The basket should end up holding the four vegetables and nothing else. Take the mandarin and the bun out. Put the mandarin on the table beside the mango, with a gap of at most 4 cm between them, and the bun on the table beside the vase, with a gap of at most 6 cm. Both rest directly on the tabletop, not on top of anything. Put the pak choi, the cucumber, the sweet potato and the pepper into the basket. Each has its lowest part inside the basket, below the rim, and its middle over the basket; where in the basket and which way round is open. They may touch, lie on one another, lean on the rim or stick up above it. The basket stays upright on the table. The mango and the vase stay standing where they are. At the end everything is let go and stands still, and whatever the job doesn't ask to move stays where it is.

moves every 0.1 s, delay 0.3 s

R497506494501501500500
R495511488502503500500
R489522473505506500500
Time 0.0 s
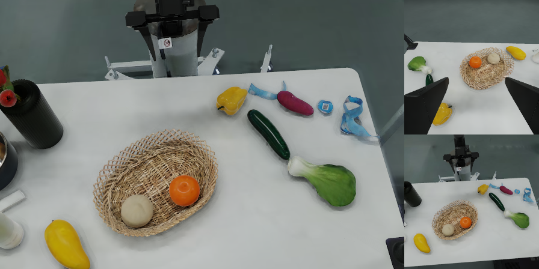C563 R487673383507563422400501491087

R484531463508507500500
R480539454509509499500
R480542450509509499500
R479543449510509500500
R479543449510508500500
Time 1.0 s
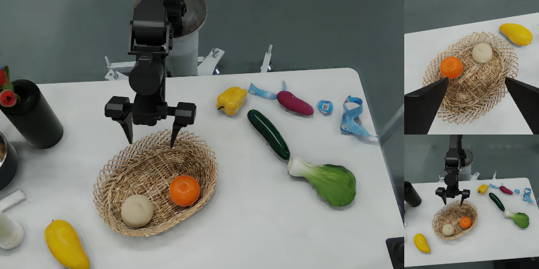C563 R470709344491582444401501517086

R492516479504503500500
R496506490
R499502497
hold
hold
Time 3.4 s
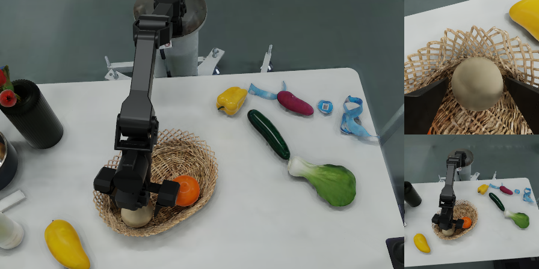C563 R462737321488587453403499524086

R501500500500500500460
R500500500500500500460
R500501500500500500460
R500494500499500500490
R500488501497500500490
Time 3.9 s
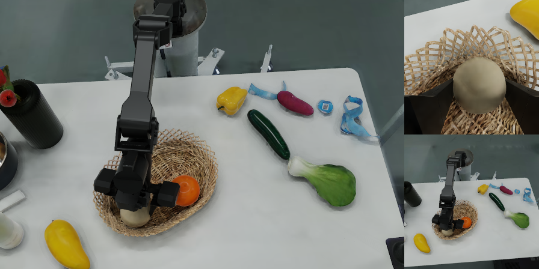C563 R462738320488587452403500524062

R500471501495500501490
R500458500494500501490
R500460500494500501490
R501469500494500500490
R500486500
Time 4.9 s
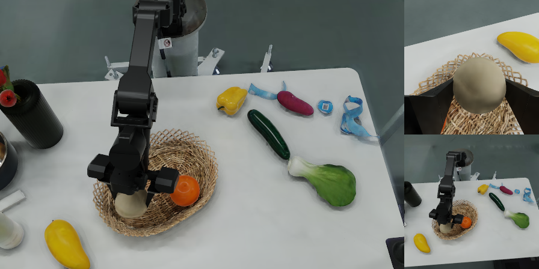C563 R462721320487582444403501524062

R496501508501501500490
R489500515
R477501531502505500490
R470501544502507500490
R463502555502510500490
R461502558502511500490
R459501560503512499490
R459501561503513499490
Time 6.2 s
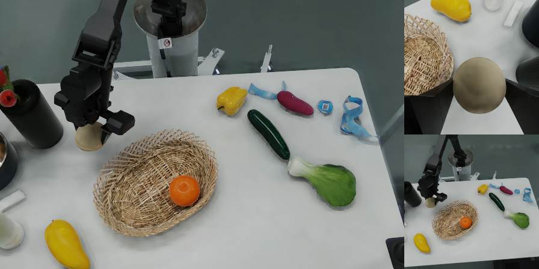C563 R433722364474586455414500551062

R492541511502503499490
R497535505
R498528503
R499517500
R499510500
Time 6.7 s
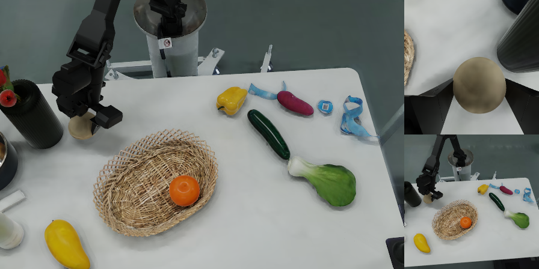C563 R424739377470588462420499560062

R499504500500501500524
R500502500501501500524
R500500500501500500522
hold
hold
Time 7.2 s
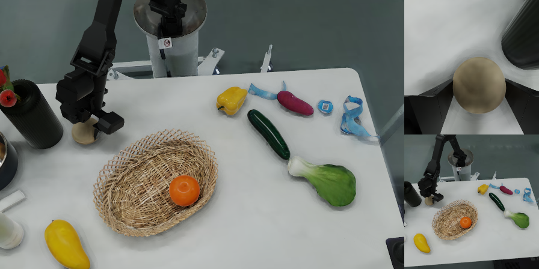C563 R424744377470588462420499560083

hold
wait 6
R500495500
R500489500
R501478499
R502469499499499500500
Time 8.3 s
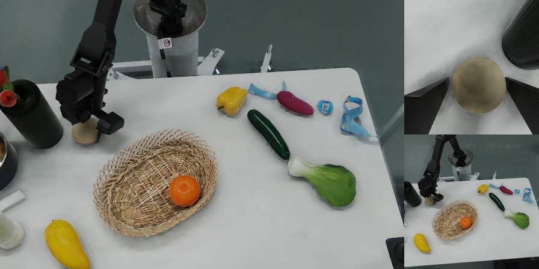C563 R424744378470588462420499560084

R509461495498494500500
R516460492498489500500
R530467484497481499500
R540475477497475499500
R551487471496471500500
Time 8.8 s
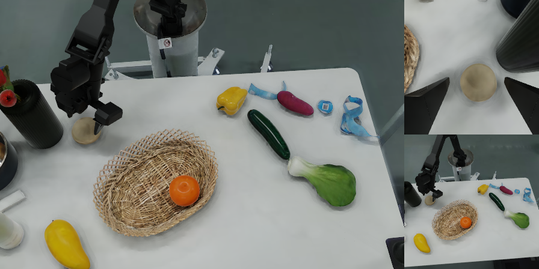C563 R427728376473587459416500554084

R556494468495470500500
R560500467494469500500
R559499467494469501500
R558498466493470501500
R559498467493471501500
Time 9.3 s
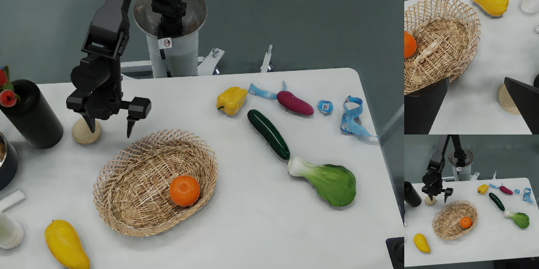C563 R452722361498584445400503508084

R553499470493474500500
R548499473494477500500
R533499481495484500500
R522500488497489500500
R509500495499495500500
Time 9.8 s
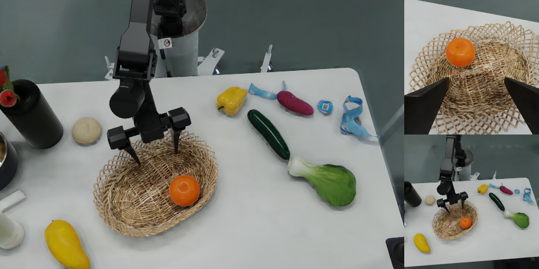C563 R479722345525577441408500461084

R503499498
hold
hold
hold
hold
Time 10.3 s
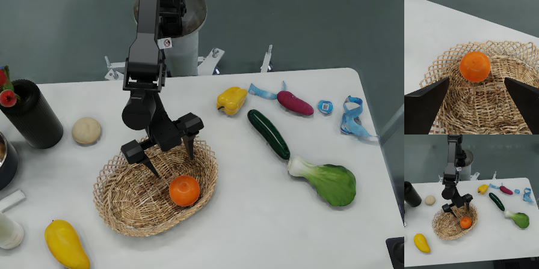C563 R485721342531575442412499452084

R502505497
R504510494
R507518487
R510524483
R510524483
R508520485
R507515487
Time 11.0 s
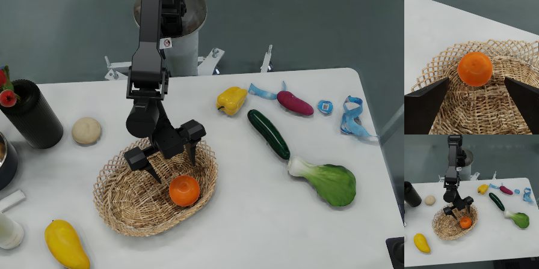C563 R487728337531575442412499452084

R505514490
R504508493
R502506495
R501503497500501500460
R501501499500500500460
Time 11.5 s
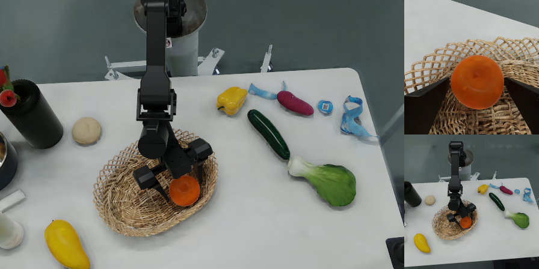C563 R490736332531576442412499452084

R501500500500500500460
R500500500500500500460
R500501500500500500460
R500500500500500500460
R500493501
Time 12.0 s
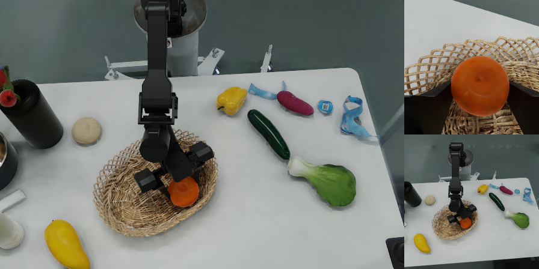C563 R490737331530575442412499453061

R500487501
R500471500
R501458501
R500461501
R500471500
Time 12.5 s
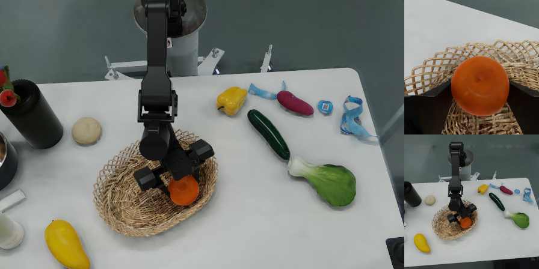C563 R490733331530576442412499453061

R500487500
R500495500
hold
hold
hold
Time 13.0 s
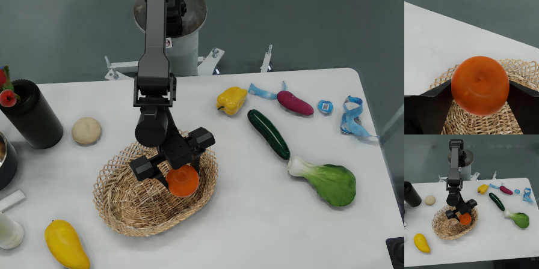C563 R490719331530575442412499453061

hold
R491499499500503500490
R482500499500506500490
R462500497500512500490
R446499496501517500490
R433500495501521500490
R429500495501522500490
R427500494500523500490
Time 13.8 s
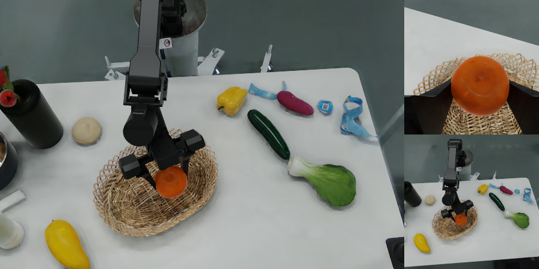C563 R480719330524576439407499463061

R426499494500523500490
R427500495500522500490
R428499495500521500490
R431503496500521500490
R434505496500520499490
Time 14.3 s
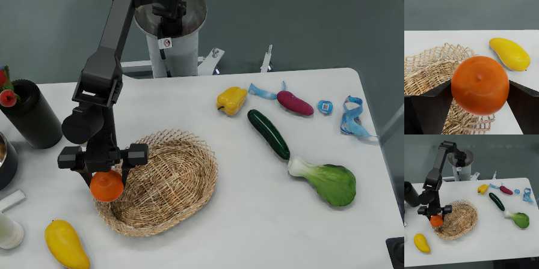C563 R445719328499576435400499501061

R446516496499518499490
R456527497499516500490
R471537497499513500490
R481540498499510500490
R489534499499506500490
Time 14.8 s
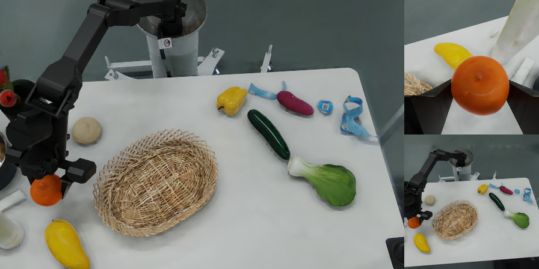C563 R411725326476576439407500537061

R494527499500503500490
R498517499
R498509500
R500505500500500500525
R500501500500500500525
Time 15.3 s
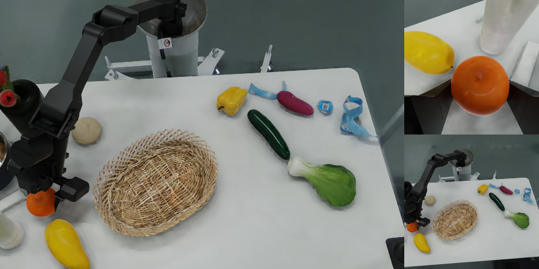C563 R406740326470575441411500545061

R500500500500500500523
hold
hold
hold
hold
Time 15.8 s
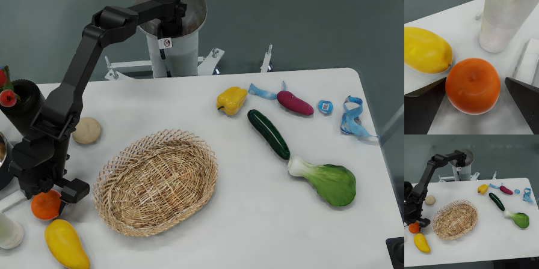C563 R406741326470575441411500545084

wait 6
R500495500
R500489500
R501476502
R504466502
R514460506501499499500
R524458510503497498500
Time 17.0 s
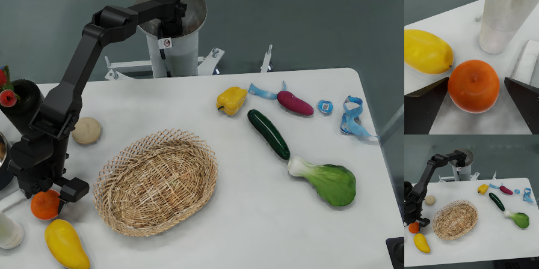C563 R406737326470575442411500546084

R540469517505495498500
R551478521505493498500
R560491523505491498500
R564499525506491497500
R565502526506490498500
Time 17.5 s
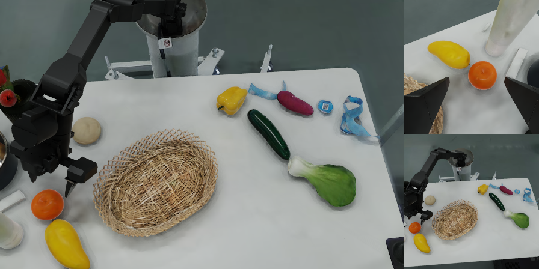C563 R421720332475579444408499540084

R565501526505489498500
R564501526505488499493
R564501526505487499493
R564501526506487499500
R566500526506486499500
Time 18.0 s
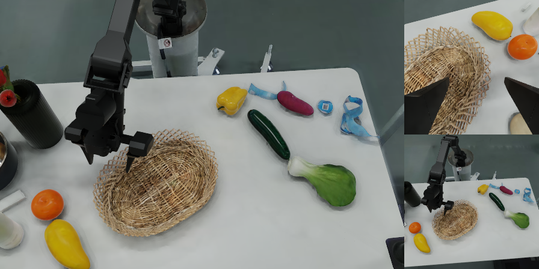C563 R450719343487584448403500524082

R565500526506485500495
R565501527506485500495
R564503527506484501500
R564504527505483501500
R564506526505483501500
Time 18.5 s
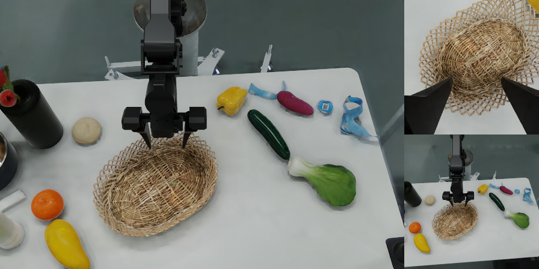C563 R487720357502590456400500496071

R564507526506483501500
R563508526506483502500
R564509526505482503500
R559508524504484503500
R554506522504486502500
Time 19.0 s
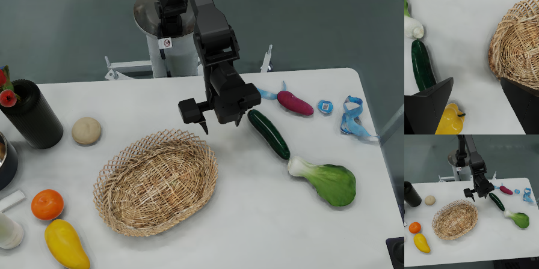C563 R519722370511594467406500467072

R537504515503490502500
R525502510502493501500
R510500504
R503500501
hold
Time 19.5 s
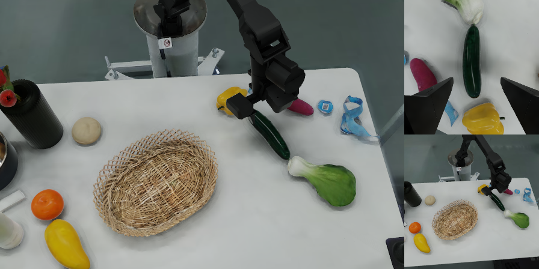C563 R542725379514596475415499448072

hold
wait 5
R502507498
R503515496
R504528494500499501500
R506536492
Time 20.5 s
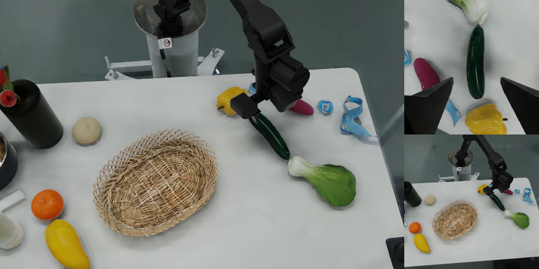C563 R543726379514596476415499447072

R506535492
R504530493
R504520496
R502514498
R500506499500499500460
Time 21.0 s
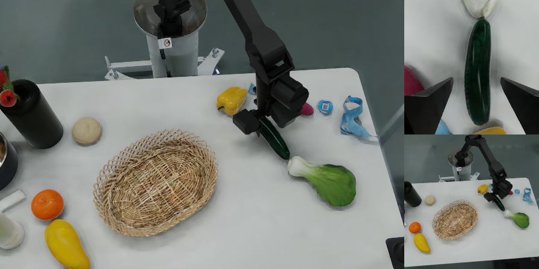C563 R546740376514596476416499446072

R500502500501499500460
R500500500501500500460
R500500500500500500462
R500500500499500500469
R500501501500500500470
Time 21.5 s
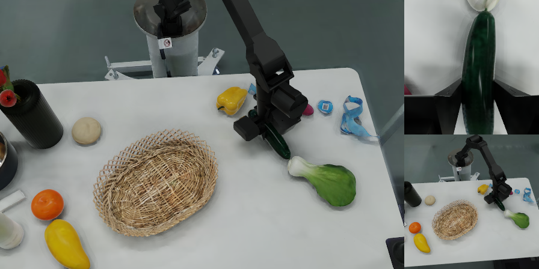C563 R546744375514596477416499445035

R500500500500500500470
R500494500
R500488500
R500474500
R500464500
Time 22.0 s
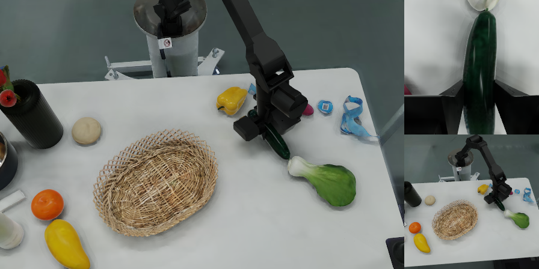C563 R546744375514596477416499445030

R500467500
R500475500
R500489500
R500496500
hold
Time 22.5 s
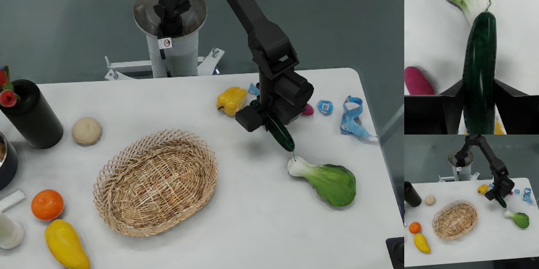C563 R546731375514596477416499445030

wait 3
R493495496500501500490
R487491493500502500490
R472480485500505500490
R460473479500507500490
R449474473500509500490
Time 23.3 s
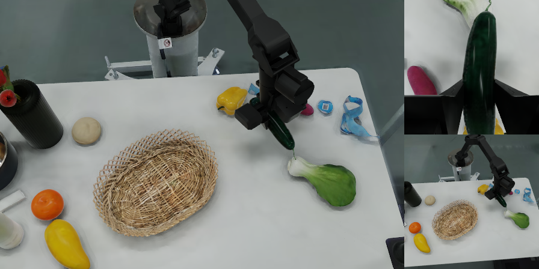C563 R543728374514596476416499446030

R443478471500509500490
R439488469501510500490
R438495467501510500490
R439502468501509500490
R440504469500509500490
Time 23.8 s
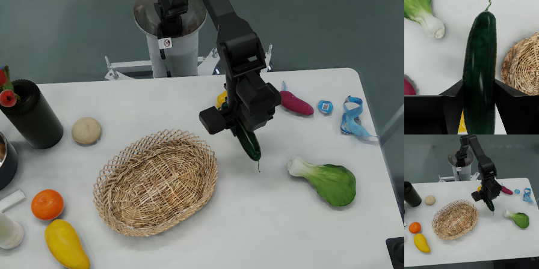C563 R521718362510596475409499458030

R447511471500507500490
R451518474500506500490
R459525477500503500490
R463529479500502500490
R471530484
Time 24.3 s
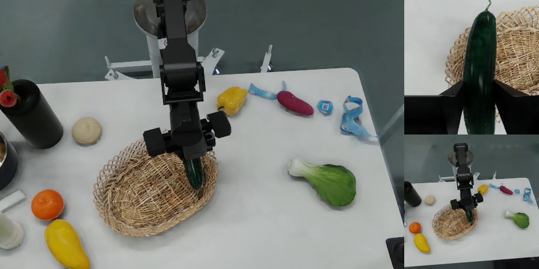C563 R491720347506596474404499473030

R479527489
R490524494
R497521497
R500515499
R500510500
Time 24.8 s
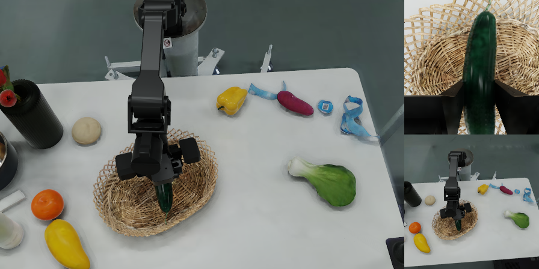C563 R476734340506596474403499475030

R500505500500501500529
R501502500500501500529
R501501501500500500527
R501500500500500500506
hold
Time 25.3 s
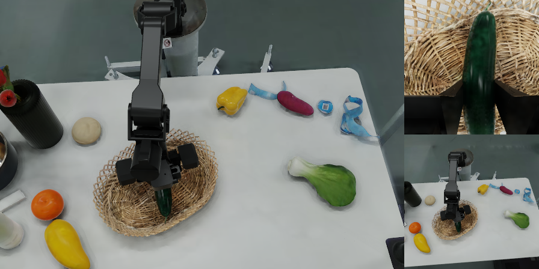C563 R476739339506596474403499476052

hold
hold
hold
hold
hold
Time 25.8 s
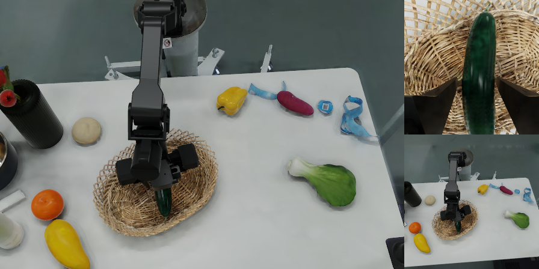C563 R476739339506596474403499476059

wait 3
R500495501
R499490501
R501478503
R503469504499499500500
R512464505498495499500
R523465506497492498500
R540474507495488497500
R552482508494485496500
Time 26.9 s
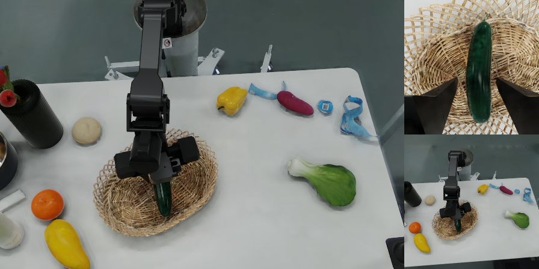C563 R477729341506596473403499474059

R561493509494482496508
R565497509494480496508
R567500509494480496512
R567499510494480495505
R565501509493481495511
